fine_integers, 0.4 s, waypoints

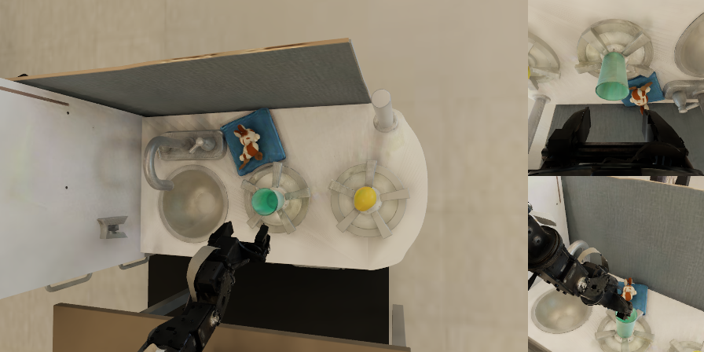R 275 -23 150, 57 -4 -82, 4 100 -2, 56. Camera 353 -245 732, 2 31 -95, 2 -95 -31
27484,-2296,15001,493,25331,-411,5570

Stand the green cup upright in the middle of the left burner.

done
